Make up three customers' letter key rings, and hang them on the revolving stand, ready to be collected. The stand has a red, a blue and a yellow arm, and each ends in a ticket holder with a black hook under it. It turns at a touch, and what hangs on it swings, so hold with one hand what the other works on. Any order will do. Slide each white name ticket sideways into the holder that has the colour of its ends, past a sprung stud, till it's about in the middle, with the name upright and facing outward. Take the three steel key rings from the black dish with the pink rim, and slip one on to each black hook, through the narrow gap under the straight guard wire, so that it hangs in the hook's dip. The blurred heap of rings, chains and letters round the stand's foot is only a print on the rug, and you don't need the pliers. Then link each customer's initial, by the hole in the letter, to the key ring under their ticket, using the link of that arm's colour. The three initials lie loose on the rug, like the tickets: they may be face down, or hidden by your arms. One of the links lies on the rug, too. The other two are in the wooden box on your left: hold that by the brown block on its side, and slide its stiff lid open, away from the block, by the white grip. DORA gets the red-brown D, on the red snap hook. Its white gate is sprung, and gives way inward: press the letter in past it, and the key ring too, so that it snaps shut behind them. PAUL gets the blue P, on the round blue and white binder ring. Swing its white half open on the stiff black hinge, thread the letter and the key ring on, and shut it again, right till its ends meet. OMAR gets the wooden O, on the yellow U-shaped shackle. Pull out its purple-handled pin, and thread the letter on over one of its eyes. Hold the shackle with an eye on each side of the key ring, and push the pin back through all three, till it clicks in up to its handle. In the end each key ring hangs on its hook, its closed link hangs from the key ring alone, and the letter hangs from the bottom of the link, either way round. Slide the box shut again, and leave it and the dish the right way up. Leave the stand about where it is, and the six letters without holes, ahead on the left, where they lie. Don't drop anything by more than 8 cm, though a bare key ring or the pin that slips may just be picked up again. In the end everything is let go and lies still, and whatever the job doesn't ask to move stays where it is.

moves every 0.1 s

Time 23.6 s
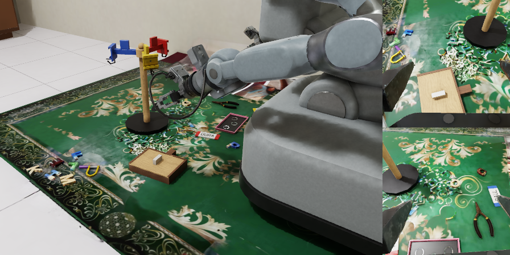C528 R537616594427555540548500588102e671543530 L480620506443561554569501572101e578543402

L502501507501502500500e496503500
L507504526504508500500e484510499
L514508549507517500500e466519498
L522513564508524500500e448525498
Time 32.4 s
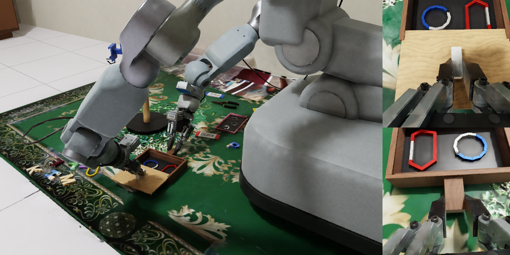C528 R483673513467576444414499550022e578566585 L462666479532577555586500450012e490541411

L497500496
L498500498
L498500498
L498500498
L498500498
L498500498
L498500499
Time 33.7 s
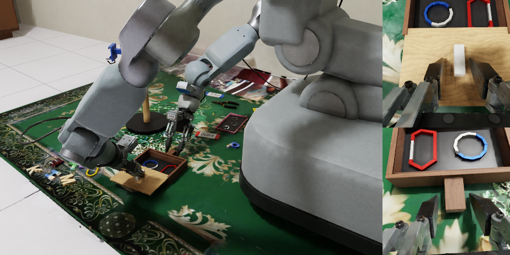C528 R483673513467576444414499550043e578566585 L461665478531578555587500450035e490541411

R500500500500500500508 L503501501500500500508
L503500501
L505500502
L505500502
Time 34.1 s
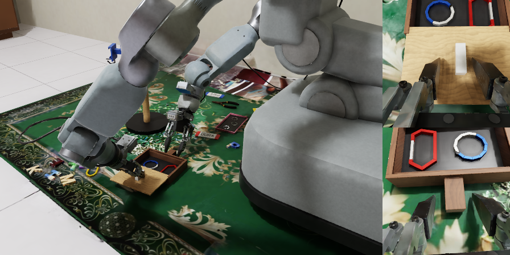C528 R483673513467576444414499550048e578566585 L460665478530578555587501451040e490540410

L505501501
R501487503 L503487498
R503473506 L501473495
R502472508500504500500 L502466505502498499493
R501477507500508500500 L507467517504495499493
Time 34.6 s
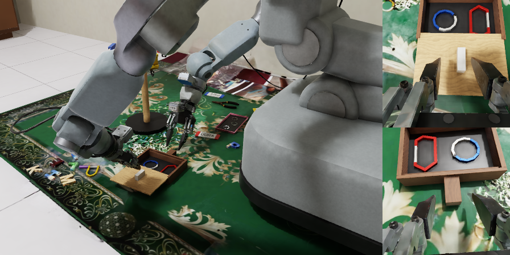C528 R485666517466577447416500554048e583565590 L458655477528578556589501454037e489533404

R504484505500509499500 L511470521504495499494
R506487505500510498500 L511471520504495499500
R505488507500511498500 L511470524505494499500
R507489508500512498500 L513470525505494498500
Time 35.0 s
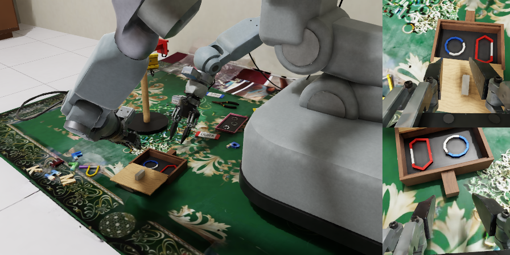C528 R487662521461579453425502566048e591565592 L459643485522575563593503464033e490524398

R504493504500507499500 L512482516503497498500
R504494503500507498500 L511482517503497499500
R504493509501510498500 L510476521503494499500
R507492510501512498500e517500502 L511470525504494499500
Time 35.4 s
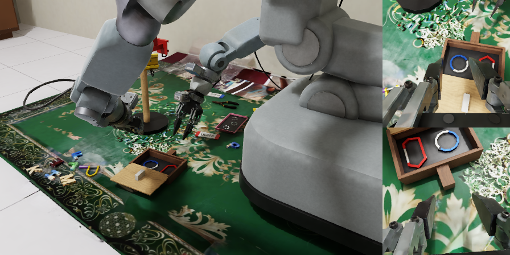C528 R490660524458581459434503575048e597566592 L460634492516572567596504472033e490518396

R505495505500507498500e509498504 L512482517503497499500
R505495505500506498500 L512483517503497498500
R506496509501510498500 L510477522504494498500
R508495511501512498500 L510471527505493499500
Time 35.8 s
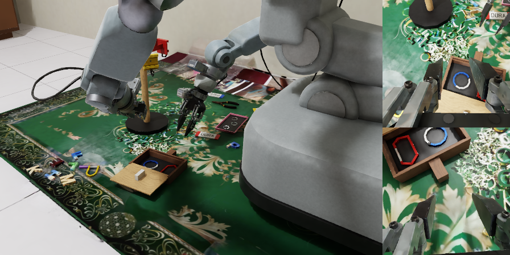C528 R492659528455583466444504583048e602567592 L462626500511569572598505481033e490512394

R506496504500507498500 L511483517503497499500
R504496506500507498500e506498503 L512483517503497499500
R505496511501511498500e508498502 L509478522503494499500
R509497513502511498500 L512472528505493498500
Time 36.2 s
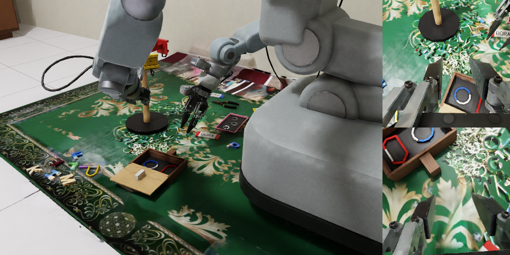C528 R494658532454585473456505590048e606566592 L463618507504566575599506489033e490508393

R506497504500506499500 L511482519504496498500
R505498505501506498500e498493511 L511484518503497499500
R507499509501510497500e497492513 L507480524503494499500
R508498513502511498500 L510473530504493498500
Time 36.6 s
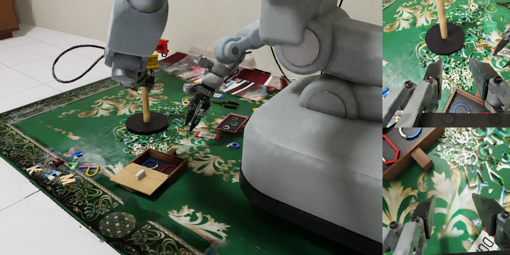C528 R497657535454586480469505595048e607565595 L464610515498563577600505498033e490506392

R505498507501506499500 L510482520503497498500
R507499505500507498500e499496507 L508482520504497499500
R507499511501510498500e500496506 L505480525504494499500
R508499513502510498500 L508474533505493499500
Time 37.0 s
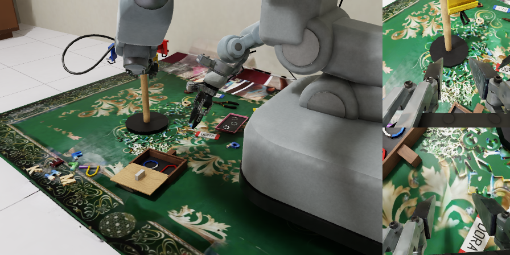C528 R500657539454588487481505598048e608564597 L464603524491560579600505507033e490507393

R505499506501506498500 L508483522504496499500
R505500506500507498500e498498504 L508483523504496499500
R505500510501511498500e497497505 L504482527504494499500
R508500513502511497500 L507475535505494499500
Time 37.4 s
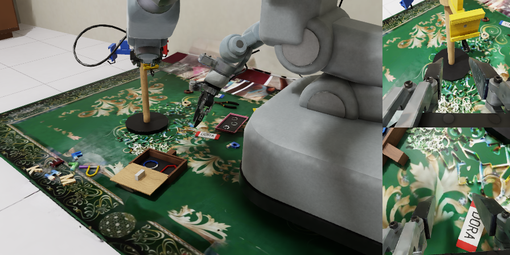C528 R503658543456590494494504600048e609563597 L465596533485557581599504516033e490513394

R505499505501506499500 L506484522503496499500
R504501506500507499500 L505483524504496499500
R506502510501510498500e494496506 L502483528504494499500
R508503512501512497500e492495508 L504477536506493499500
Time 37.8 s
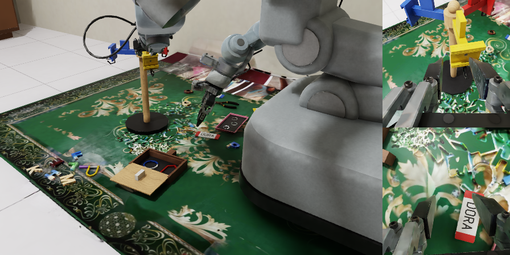C528 R506659547459591500508504600048e610564596 L464590543477554581597504525033e491521397

R504501508502506498500 L504485523504496499500
R503502506501506499500 L504487522504497498500
R504503506500507498500e493497504 L500489523503495499500
R506504506500507498500e491496507 L502487525504496499500
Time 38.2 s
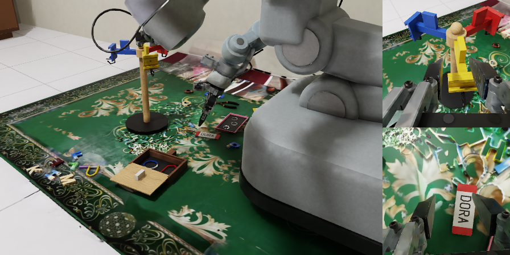C528 R508660549461592504518503598048e608563597 L463586551472551582595502532033e492531401

R503502509502506499500 L504489520503497499500
R503503506502505499500 L503491516502497499500
R502502502501503499500 L505493513
R503503503500505499500e492497505 L505496507
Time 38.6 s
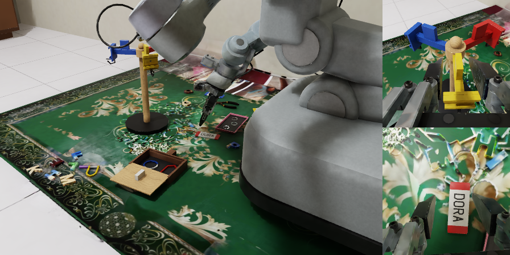C528 R509661551463593508524501597048e607563598 L463583556469549581594501535033e492537405

R503503506500506498500e491496506 L505499503
R503504508501505498500 L505500502
R502504507501506499500 L505500502
R503504505501506499500 L505500502
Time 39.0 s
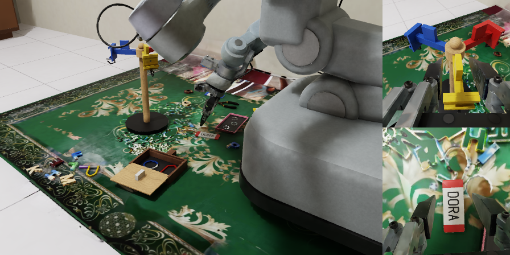C528 R511663554466593512532500595048e606562598 L463583557469549581594501535033e492537406

R504504505501506498500 L505500502
R502502503500504499500e496500501 L503499501
Re496498503 L502499501
R499499502
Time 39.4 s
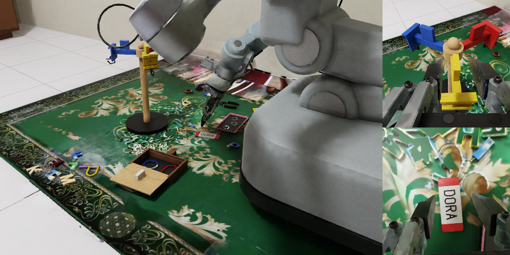C528 R511664555468594513536499593048e605563598 L464583557469549582594501535033e492538406

hold
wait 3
R495508499500499500500 L499511506501499500500
R492516499500498500500 L497521512
R490521501501497500500 L496529512499498499500
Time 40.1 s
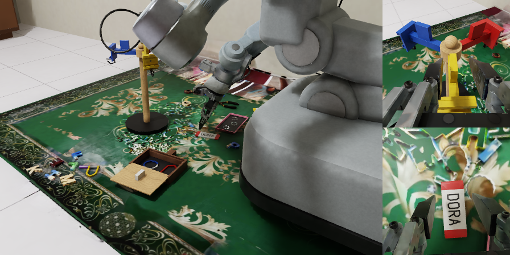C528 R509666554467594512535500594048e603563597 L464586560469548582594500535033e493541408

R491522502 L494527511
R494519502 L493518506500506500500
R496517502 L490510500500513501500
R498512502 L482505494499515502500
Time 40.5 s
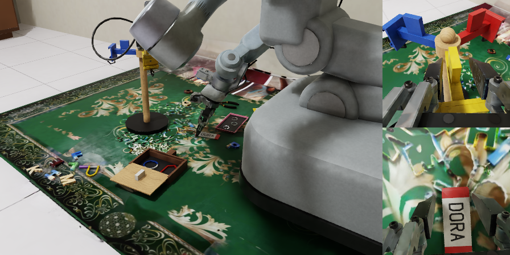C528 R507674555467594513533499594048e599565595 L463593563480548586597499523033e490542411

R499508502 L484503495499517501500
R499503501500499500460 L482502496499518501500
R500502501500499500460 L480502496499517502500
R502502500500500499463 L480502497499517502500
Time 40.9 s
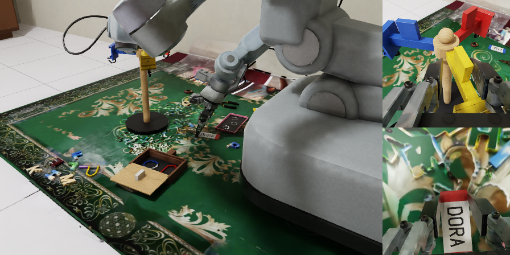C528 R506675555466593512533499594035e599565594 L459593562504548588600500495033e484537414

R502502500500500499466 L481502498499517501500
R502502500500500499466 L481502500500517501500
R502502500500500499466 L481502501500516501500
R502502500 L481502502499516501500
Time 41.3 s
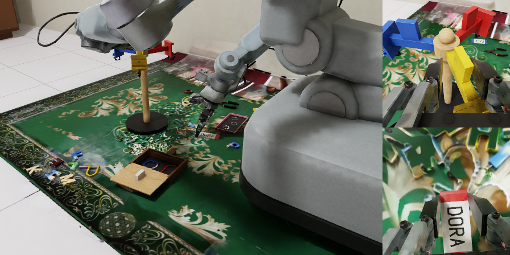C528 R506675555467593512533499594035e599565595 L455593562528548583595500469033e477537424

R502502500e497498503 L481502503499517501500
R502502500e496498503 L482501503500516500500
R502502500 L483502503500513500500
R502502500 L485502502499509501500
